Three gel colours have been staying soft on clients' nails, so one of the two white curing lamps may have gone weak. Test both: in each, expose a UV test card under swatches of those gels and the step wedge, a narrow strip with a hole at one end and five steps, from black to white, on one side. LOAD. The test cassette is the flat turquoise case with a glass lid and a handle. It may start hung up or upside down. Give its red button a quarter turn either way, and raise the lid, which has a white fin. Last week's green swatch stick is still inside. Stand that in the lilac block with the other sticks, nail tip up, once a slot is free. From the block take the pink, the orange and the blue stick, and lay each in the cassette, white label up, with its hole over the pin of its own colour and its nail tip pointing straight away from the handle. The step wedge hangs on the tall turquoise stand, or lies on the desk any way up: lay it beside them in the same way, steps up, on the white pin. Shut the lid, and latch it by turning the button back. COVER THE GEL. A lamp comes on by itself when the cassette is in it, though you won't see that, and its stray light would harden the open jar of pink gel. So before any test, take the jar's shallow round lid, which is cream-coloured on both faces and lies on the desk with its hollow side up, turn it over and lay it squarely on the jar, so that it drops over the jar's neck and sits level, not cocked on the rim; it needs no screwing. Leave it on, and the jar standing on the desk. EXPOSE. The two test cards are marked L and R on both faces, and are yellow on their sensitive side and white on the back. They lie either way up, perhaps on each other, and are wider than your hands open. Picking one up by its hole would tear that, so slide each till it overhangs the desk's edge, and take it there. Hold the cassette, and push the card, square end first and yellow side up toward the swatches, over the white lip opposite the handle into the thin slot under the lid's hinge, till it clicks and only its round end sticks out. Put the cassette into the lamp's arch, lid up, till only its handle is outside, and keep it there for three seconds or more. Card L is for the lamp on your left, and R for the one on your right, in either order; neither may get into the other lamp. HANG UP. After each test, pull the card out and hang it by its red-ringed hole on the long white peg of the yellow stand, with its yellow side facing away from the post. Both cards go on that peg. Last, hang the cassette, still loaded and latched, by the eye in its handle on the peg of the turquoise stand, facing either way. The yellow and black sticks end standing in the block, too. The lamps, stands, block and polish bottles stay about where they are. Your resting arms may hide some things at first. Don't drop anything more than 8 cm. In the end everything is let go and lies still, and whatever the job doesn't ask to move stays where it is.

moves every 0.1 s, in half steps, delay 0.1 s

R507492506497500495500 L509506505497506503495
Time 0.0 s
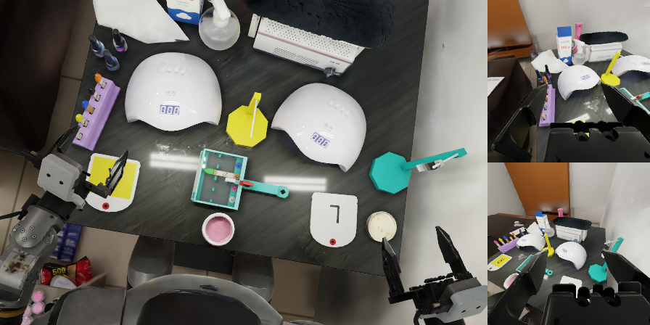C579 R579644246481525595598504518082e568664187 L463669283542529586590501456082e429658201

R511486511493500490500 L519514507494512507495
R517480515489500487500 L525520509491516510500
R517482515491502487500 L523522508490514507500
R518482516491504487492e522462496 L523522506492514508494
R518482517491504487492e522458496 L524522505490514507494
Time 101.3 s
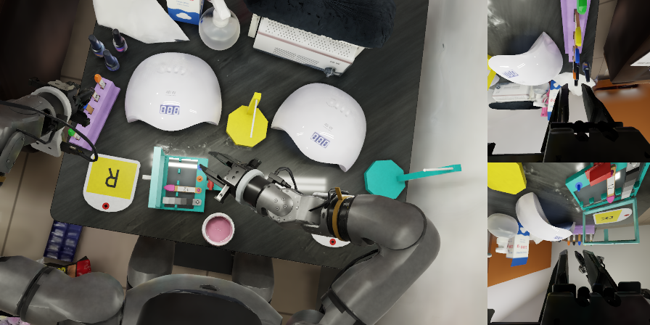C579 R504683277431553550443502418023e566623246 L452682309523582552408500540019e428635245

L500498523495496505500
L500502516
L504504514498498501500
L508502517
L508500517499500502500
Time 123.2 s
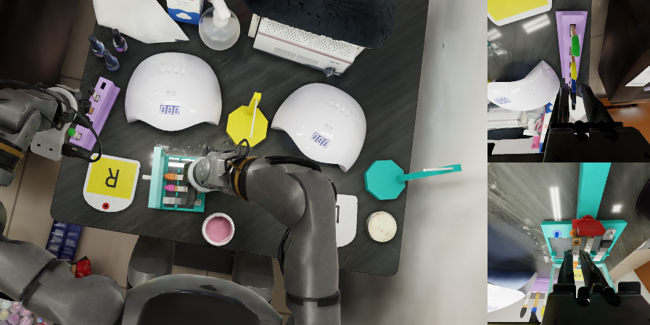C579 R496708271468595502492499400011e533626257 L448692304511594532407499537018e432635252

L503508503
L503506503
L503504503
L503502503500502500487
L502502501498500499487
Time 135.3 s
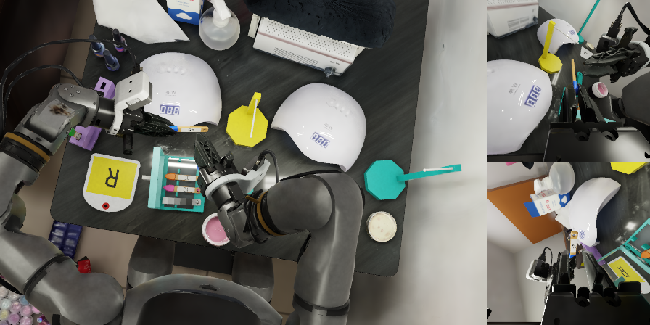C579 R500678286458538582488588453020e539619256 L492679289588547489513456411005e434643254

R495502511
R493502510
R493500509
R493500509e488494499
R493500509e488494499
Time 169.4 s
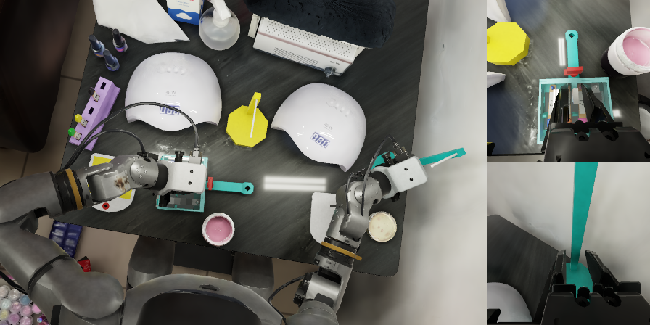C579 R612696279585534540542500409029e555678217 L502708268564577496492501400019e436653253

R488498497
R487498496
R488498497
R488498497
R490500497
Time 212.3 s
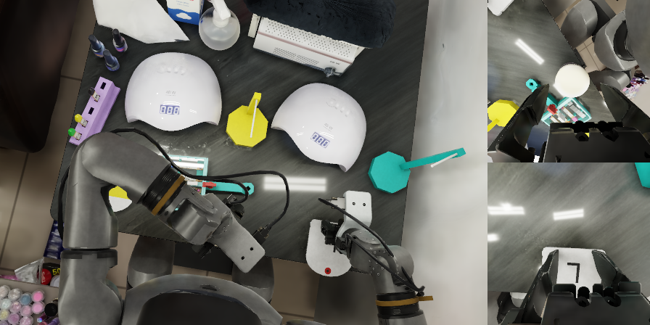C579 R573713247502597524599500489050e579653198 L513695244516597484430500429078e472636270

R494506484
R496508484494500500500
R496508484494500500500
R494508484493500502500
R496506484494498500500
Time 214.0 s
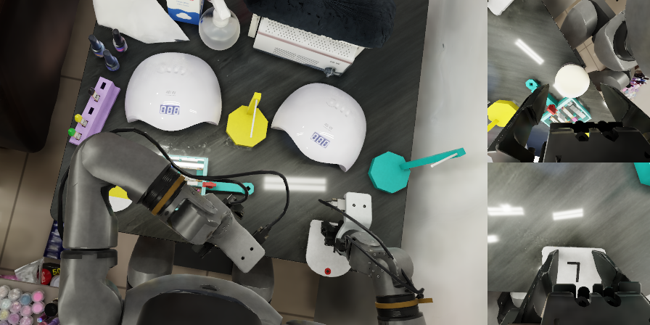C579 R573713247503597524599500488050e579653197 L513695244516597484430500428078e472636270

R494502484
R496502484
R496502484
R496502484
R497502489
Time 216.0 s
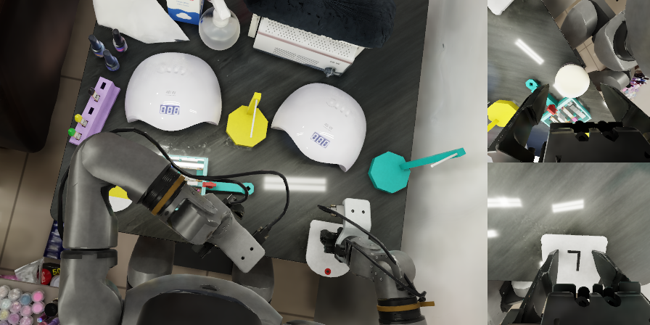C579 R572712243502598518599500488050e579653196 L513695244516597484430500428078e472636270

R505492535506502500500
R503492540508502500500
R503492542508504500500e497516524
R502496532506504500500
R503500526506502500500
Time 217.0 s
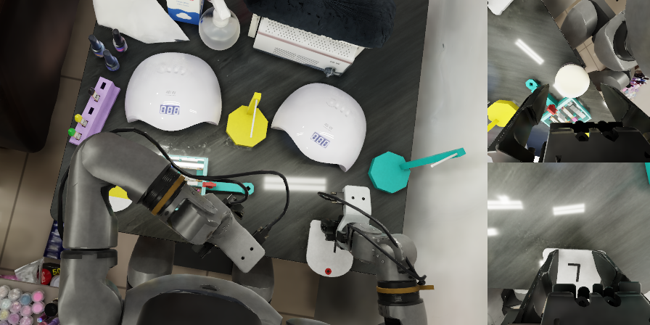C579 R573713248501599517600501490050e579655202 L513695244516597484430500428078e472636270

R501506517511506499500
R501506511511506499500
R500506508511506499500
R500504508508506500500
R499504504506506500500
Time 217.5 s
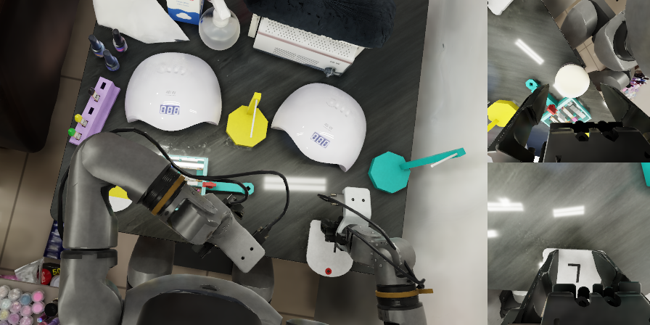C579 R573713248502598520600500490050e579655200 L513695244516597484430500428078e472636270

R498506499504506501500
R499506498504506501500
R497506495
R498506493
R496506491
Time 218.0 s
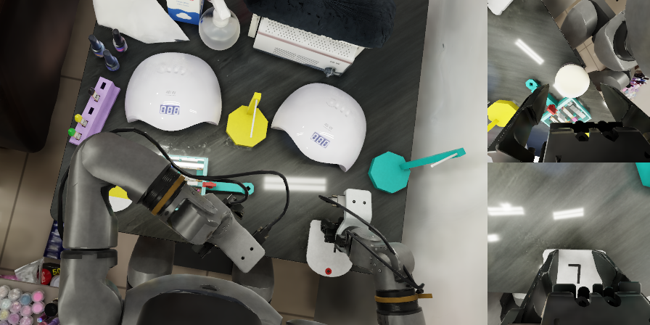C579 R573713248502597522599501488050e578655199 L513695244516597484430500428078e472636270

R497506489
R496506486
R495506482
R495506480
R495506480
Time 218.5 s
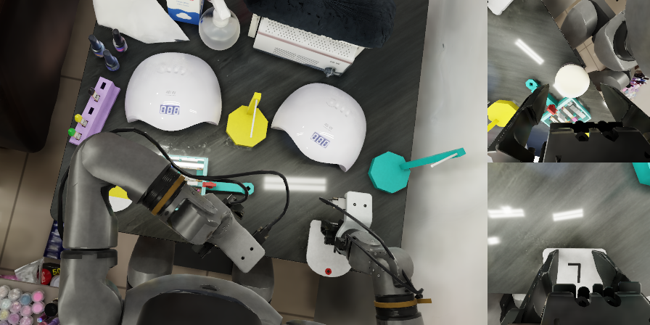C579 R573713247503597525599501486050e578654197 L513695244516597484430500428078e472636270

R495506480
R497506482
R498506485494498500500
R497506487
R497506489
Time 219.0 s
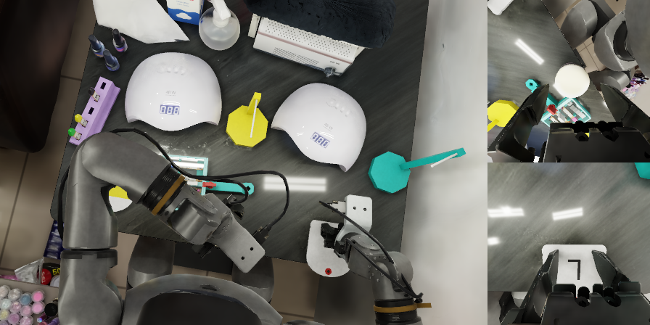C579 R573713246503597525599500485050e578654195 L513695244516597484430500428078e472636270

R497506489
R497506489
R496506491
R496506491
R496506491
R499506489
R498506491
R496506491
R496506491
R496502491 L492498508500496500493
R496500491 L483494516499494502493
R496496491 L478492521499492502500
R498496491 L479494515499496502500
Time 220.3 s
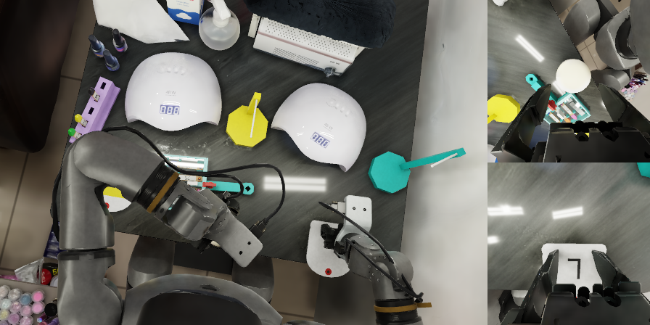C579 R573713245503597523599500486050e578654195 L511694247516597484433499426072e470635270

R497494495 L479496517499494502486
R500492500 L478498519499494502486
R499492504 L476498520499492504493
R500490508 L476498520499494504500
R501488513 L476498520499494504500
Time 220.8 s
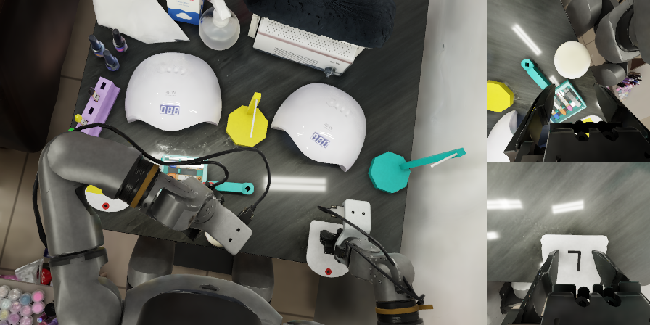C579 R572713242502598519599500487050e578653195 L506693251515598484439496421058e463632270

R500486515506502500500 L476498520501494502500
R501486517508502500500 L484500514
R502486521508502500500 L482502514499496502484
R502484521509502498500e499506504 L479502515499494504484
R502482521509502498500e499506504 L474502520499492504492
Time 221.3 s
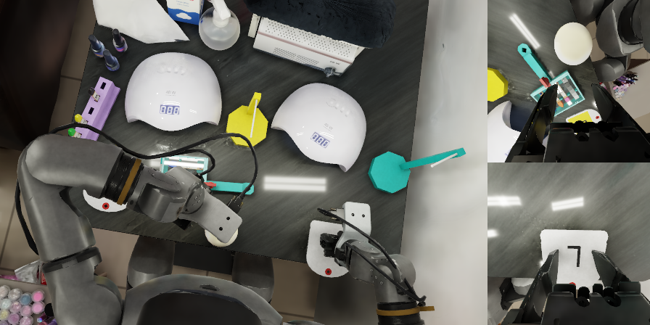C579 R572712240502599517599500487050e578653194 L501693254514598484442494418051e458631269

R502482523511502499500 L474502520499492504500
R502482521508500500500 L473504522501492502500
R500482521508502500500 L474504520501492502500
R501482519508502500500 L474504520501492504500
R502484521510502501500 L482504514
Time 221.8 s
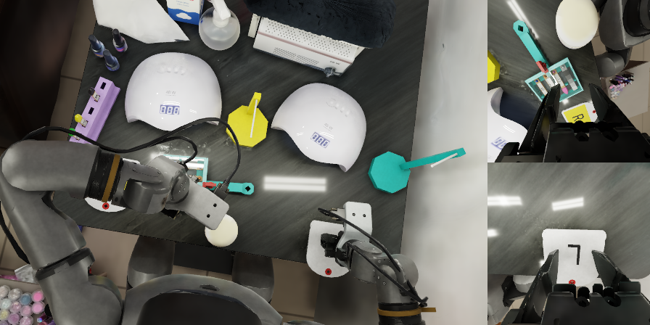C579 R572711240502599517599500487050e578653194 L494693258512598484449492414043e451629266

R502484521508502500500 L481504515499496502485
R502484521509500498500 L477504516499494502485
R500482521508500500500 L472506519499492502492
R502482521509502498500 L472506519499492504500
R502482521509502498500 L472508519501492504500
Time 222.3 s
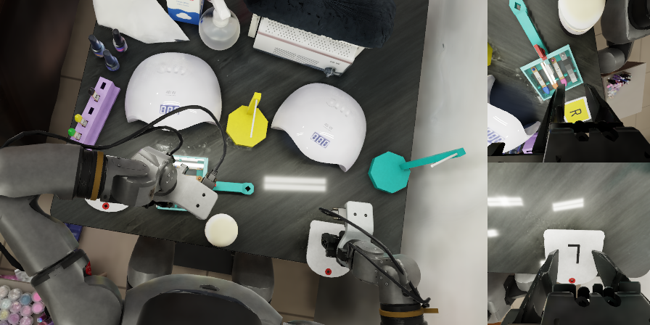C579 R572709240502599517599500488050e578652194 L489694261511598483455490411029e447629264

R500482521508502500500 L472508519499492504500
R502482521508502500500 L470508519499492504500
R501486519508502500500 L480506511
R503486518510504503500 L480508511499496504485
R504486516511506505500 L476508512499496504485
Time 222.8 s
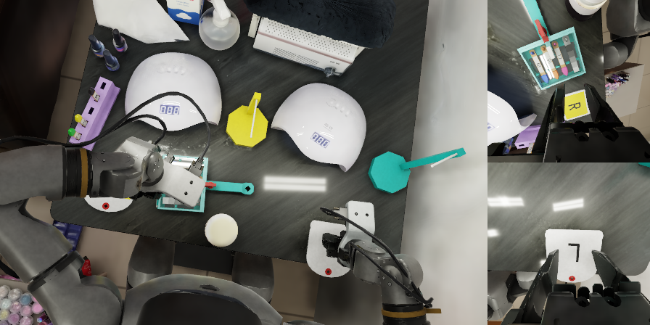C579 R572708240502599517599500487050e579651194 L484695265510598483460489409025e443628262

R503486518513508506500 L470510517499494504492
R507486519515510506500 L470510517499494504500
R505486520515510506500 L470512519499492502500
R507486521515510506500 L470510519499492502500
R507486521514510508500 L470510519499492504500
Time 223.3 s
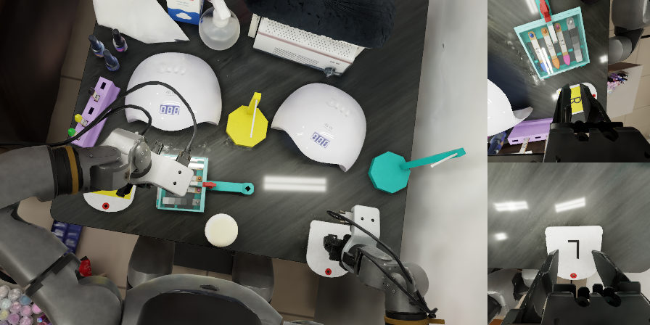C579 R572707239497598519598506482050e578651191 L478696268510598483466488407014e440629260

R507488519513508506500 L478508512
R507486519513508504495 L478510512499496504491
R508486517513508506495 L475510514499496504491
R508486517514510508500 L472512519499494504500
R507486519514510508500 L471512521499494504500
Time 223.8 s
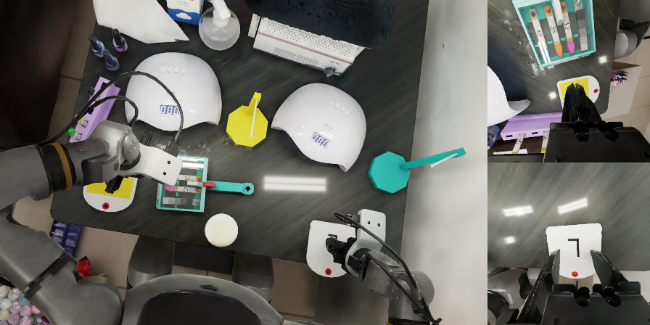C579 R572706238492597522597513478046e577650189 L474698272509598483470486406001e439629258

R508488517515510506500 L469512521499494502505
R508488517515510506500 L469512521499494502505
R510488517515510506500 L474510518499494504505
R510486517515510506500 L476512518501496504505
R510486515514512508500 L476514520501496504500
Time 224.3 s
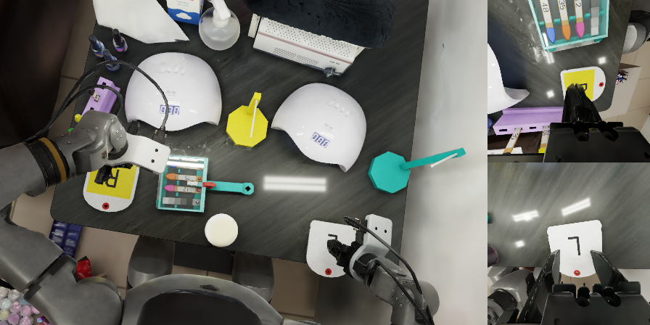C579 R573706237487595527594521473046e575651186 L468700276508598483475486404001e437630257

R511486513514512508500 L475514522501496504500
R511486513516514509500 L475514524499494504500
R511486513516514509500 L477514525499494504500
R510486515515510506500 L483510518
R511486513514512508494 L483510518501496502500
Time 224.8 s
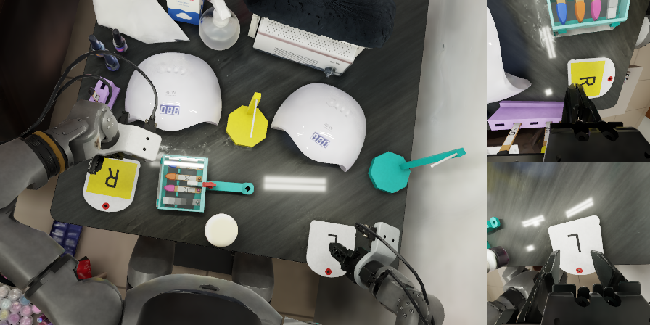C579 R573705236481593532589530466046e573650182 L464702281507598483480485403001e438632258

R512486510518516511494 L480512521
R513486506518518516500 L478514525501496504500
R514486510516514509500 L484508518
R515484506520518512500 L489504509
R513484499524524519500 L493504502
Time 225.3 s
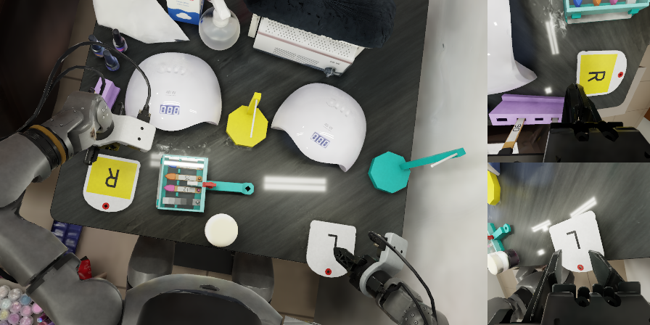C579 R573704234475588540582541460040e571650179 L461704285507599484483486403001e439633259

R517482492525528522495 L494504500
R519482493527528522495 L496504499
R519482493527528522495 L496502499
R519482491527530522500 L496502499
R518482486525530522495
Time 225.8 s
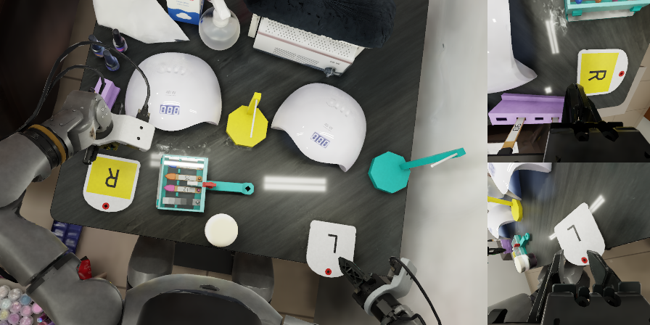C579 R574703229468577555564560452035e566650173 L461704285506599484483486403001e439633259

R517484484525530522500
R517486482526530520500
R515486483524528519500
R513490489518520511500
R511492489516518511495
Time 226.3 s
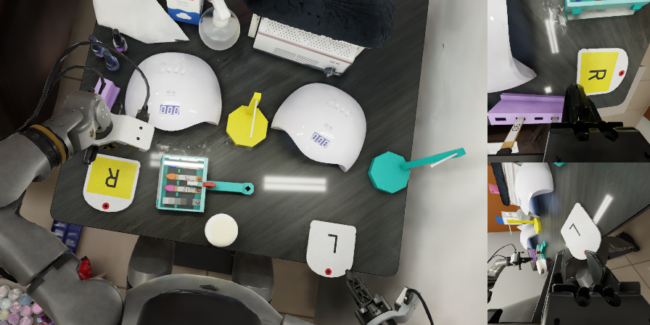C579 R575701223469560574537579451030e560650169 L460705285506599484483485403001e439634259

R512494487516520511495
R511496484516522511500
R510496486514520510500
R510496486514518508500
R511496489512516508500
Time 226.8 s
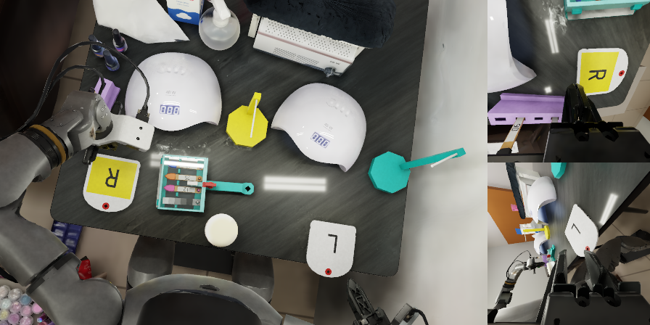C579 R575700220473549583521587455026e557651168 L460705285506599484483485403001e439634259

R511498489511516505500
R510498493508512502500
R508498494508510502500
R508498492508510502500
R509498490510512503500
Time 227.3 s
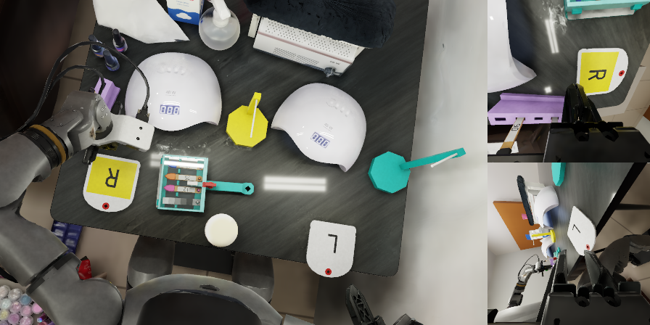C579 R576700218477543588511590459026e556652168 L460705285506599484483485403001e439634259

R508498492510512503500
R508500492510512503500
R508500492508512502500
R508500492508512502500
R508498494509512505500
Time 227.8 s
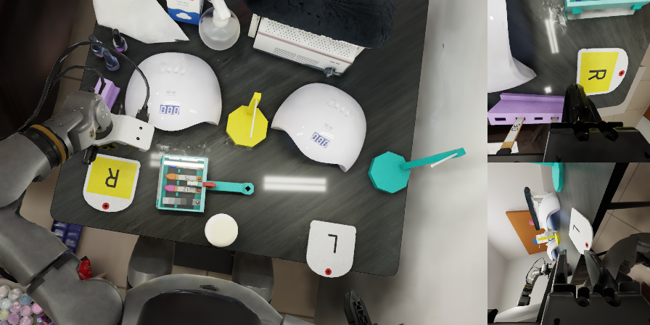C579 R576701215482537591502593463026e555653167 L460705285506599484483485403001e439634259

R508498494509512505500
R508498494509512505500
R507498491510512503500
R507498496506508500500
R506500500505504497500
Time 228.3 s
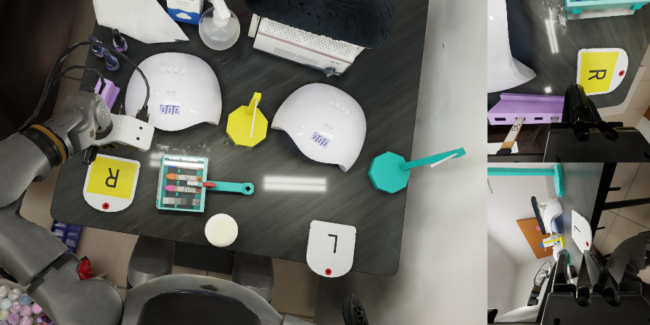C579 R576701213487531594493594467026e554654167 L460705285506599484483485403001e439634259

R508498502
R508498502
R508498502
R508498502
R506498502
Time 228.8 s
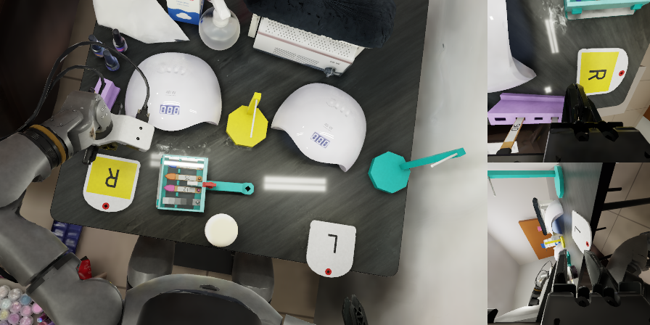C579 R576701213488530594493595469026e554654168 L460705285506599484483485403001e439634259

R504498501
hold
hold
hold
R501510504 L500510500
R498522506 L501520498
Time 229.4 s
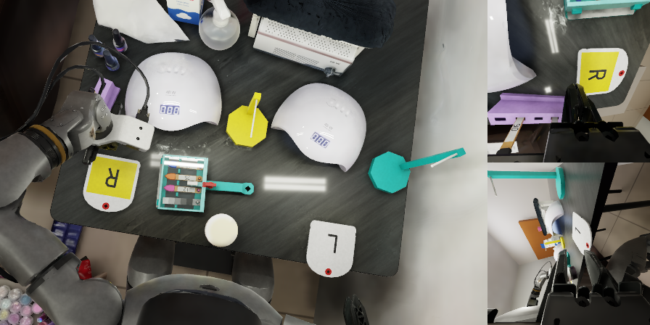C579 R577701213488530595494595469026e554655168 L460705285506599484483485403001e439634259

R496534507 L500528500
R494528500 L501520502
R493528502 L501516502
R491530504498498501500 L502518501
R490536506 L500522500
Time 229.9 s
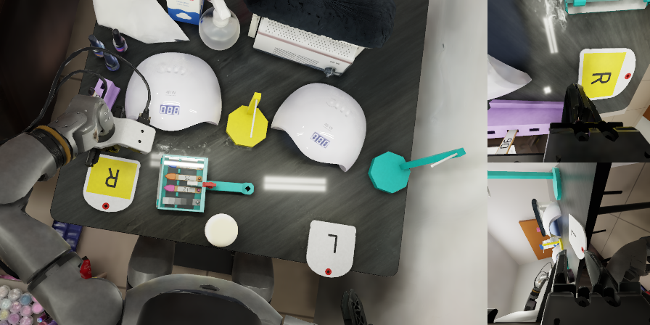C579 R577706215489529595495595470026e555658170 L460710284505598483483485403001e440636260

R491526502 L501514502
R492522508 L501508502
R491520516 L501506502
R492516514 L500506500
R492512512 L500506500
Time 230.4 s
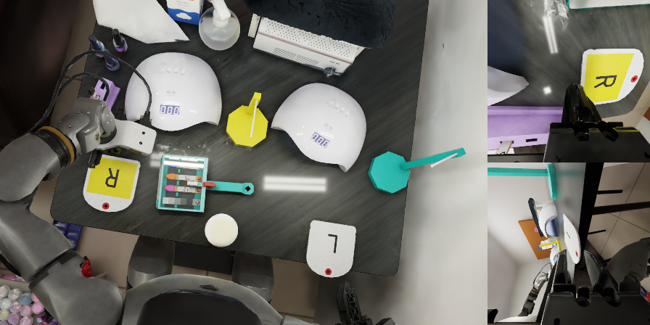C579 R576710218488529595495595470026e555661173 L460712284505598484483485403001e441638261

R492510514 L500508500
R492508521 L500506494
R494506521 L499504489
R495506519 L497502481
R495506519 L495502472
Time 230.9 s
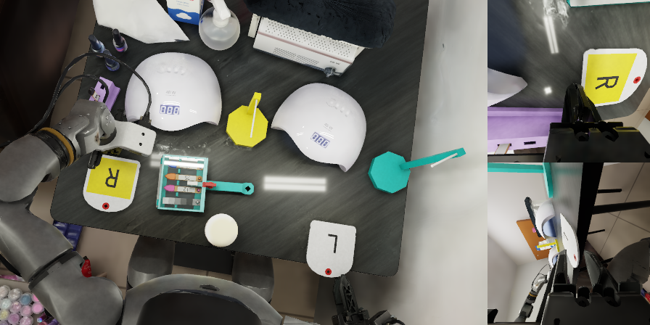C579 R575712221488530595495595469026e555663174 L460713284506599485483486402001e440638260

R494504513500498500485 L493504465
R496502507500498500485 L493504465
R497502503499498502492 L495504465
R497502503 L494504463
L494504463
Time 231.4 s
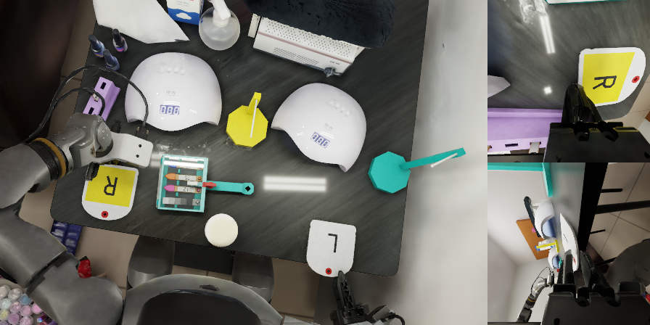C579 R575713223488530595495595469011e555664175 L459713279506599486483487402001e437637258

L494504463
L494504463
L494504463
L494504463
L494504461
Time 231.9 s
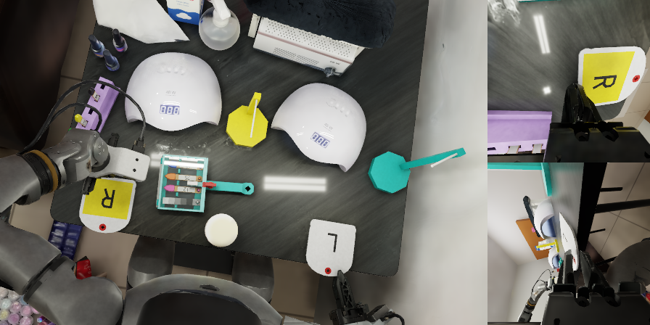C579 R574713223487530594494595469011e555664175 L458713273506599486483487402001e435636255

R499492502 L492504460496502501500
R499486502 L492504460
R502486501 L495504472
R502484501 L497504481
R502482501 L499504489
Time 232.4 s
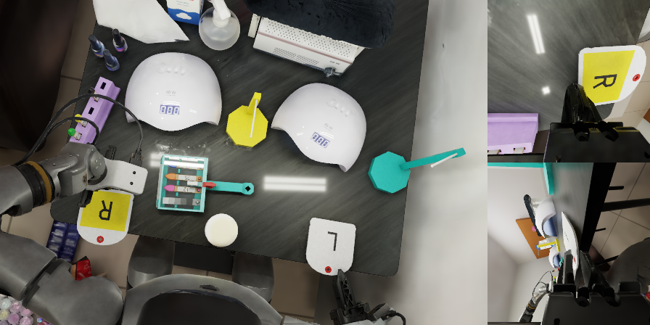C579 R574711224486530594495595469011e554663174 L457713267506599485483486402001e432635252

R504478501 L499504489
R503478503 L499504489
R502484501 L499504489
R502486501 L499504489
R502486501 L499502489
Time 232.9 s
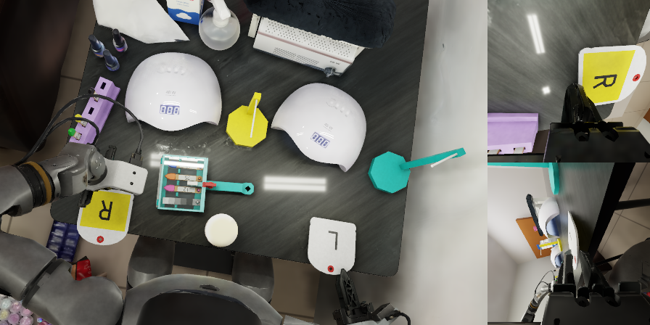C579 R574707225486530594495595469011e554661172 L457713267506599485483487402001e432635252

R502486499 L499502489
R502490499501502498488 L498502491
R501496496501502498488 L498504493
R503498497 L498502493
R503498497 L498502493
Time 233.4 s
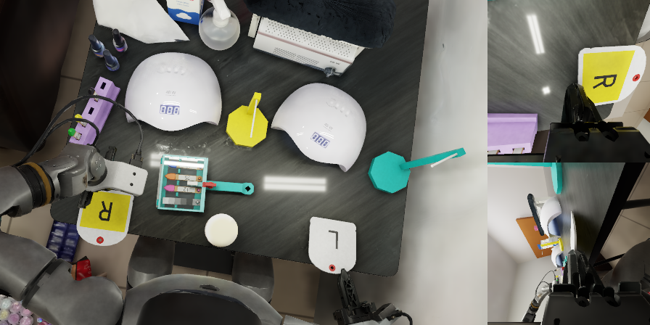C579 R574706225486530594495595469003e553661171 L457713267506599485482487403001e432635252

R503498497 L498502493
R503494497 L500502494
R501490498 L500502494
R500488500 L498502493
R499488502 L498502493
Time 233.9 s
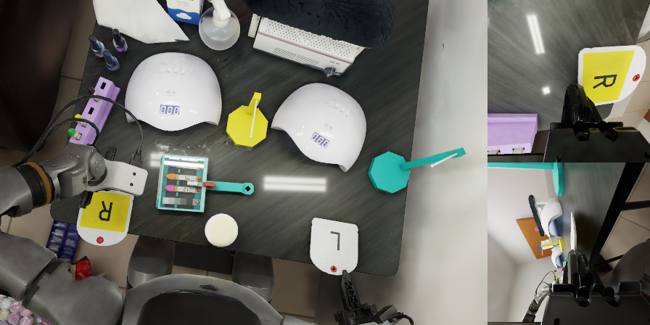C579 R575705225487531594496595469003e553660171 L457713267506599485482486403001e432635252

R499488502 L498502493
R500490500 L498502493
R500490500 L498502493
R500490500 L500502494
R500488500 L500502494
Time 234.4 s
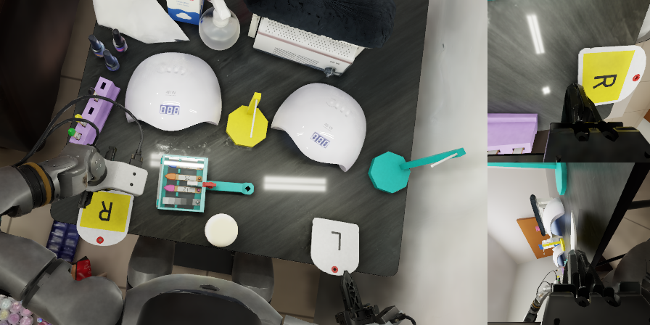C579 R574702225487531594496595469003e552659170 L457713267506599485482486403001e432635252

R500488500 L498502493
R500488500 L498502493
R500488500 L498502493
R500492500 L498502493
R502496501 L498502493
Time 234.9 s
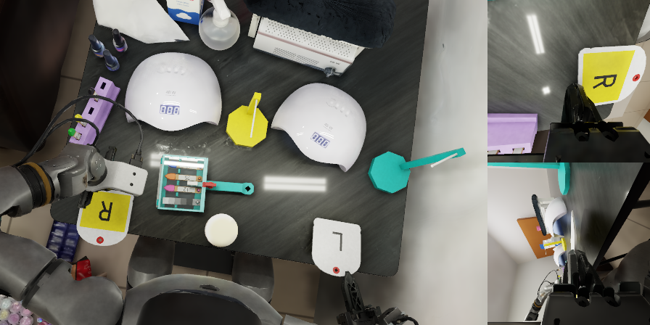C579 R574700225486530594496595469003e552658169 L457713267506599485482487403001e432635252

L498502493
L500502494
L498502493
L498502493
L498502493
L498502493
L498502493
L500502494
L498502493
L498502493
L500502494
R503490505501496496498 L499502496
R507480510500492492498 L498502499
R509472513501488488498 L499500502
R509468513502486486498 L501500504
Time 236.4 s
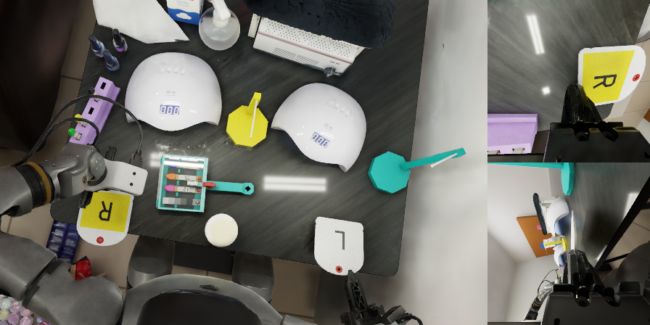C579 R575698226485531594499595469003e553657169 L457713267506599485482486403001e432635252

R506480508500490492498
R506478508500492492498 L501500504
R508476508501490490498 L502498507
R509470513502488486498 L502498509
R509470513502488486498e511498505 L503498511
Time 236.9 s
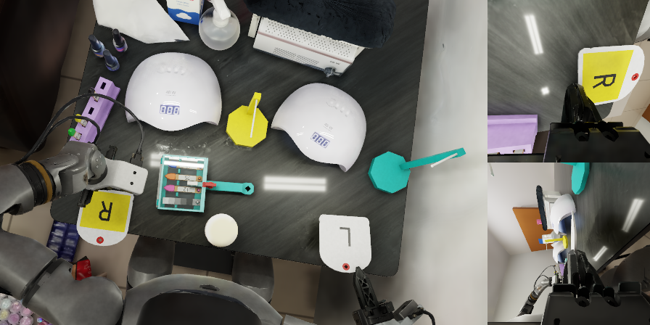C579 R577693228480532593509595470003e556655169 L457713267505598483482484403001e433635253

R509470513502488486498e509498505 L503496513
R509472513500488485498 L503492511
R508472515500488485498 L503488513
R508470517502488484498 L503484513
R508468517502486484498 L502482515
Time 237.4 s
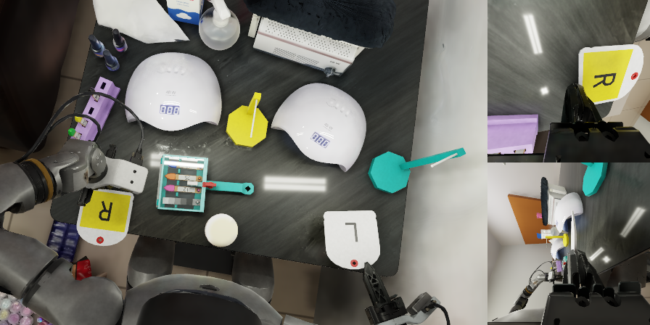C579 R579687230475534591520594471003e558653169 L457713267505598482482483403001e433635253

R508468517502488484498 L504480514
R508468517502488486498 L505478512
R506470516502488486498 L505478512
R505470518502488486498e516498511 L505478512
R505470518502488484498e513502512 L507476512
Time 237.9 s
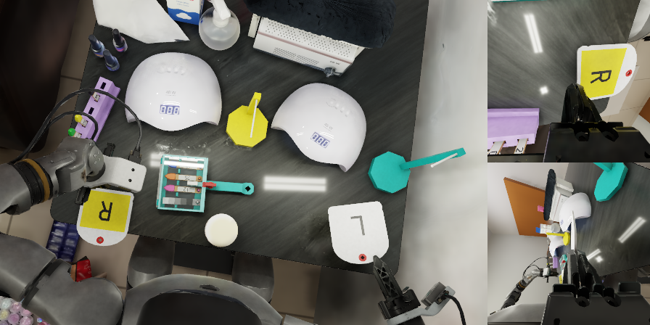C579 R581680234470536588534591475003e563650171 L456710267505598482482483403001e432633252

R507472519502488484498 L507476512505500497500
R507474519500488484498 L518480516505500495500
R505474520500490484498 L528484518505498491500
R504472522502490484498 L538486521505496489500
R504468524504488485498 L542486522504494487500
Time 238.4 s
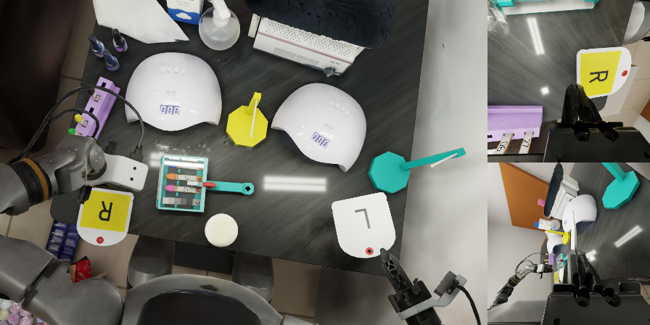C579 R582675237467539586545587478003e566649173 L458708268505598482482483403001e432632252

R503470526504488485498 L542486522504494487500
R502474523504490487498 L540484521503494488505
R500476521503492488498 L540484521503494488505
R501478519503492488498 L540484521506494487505
R500478521505492489498 L541482524506492487500
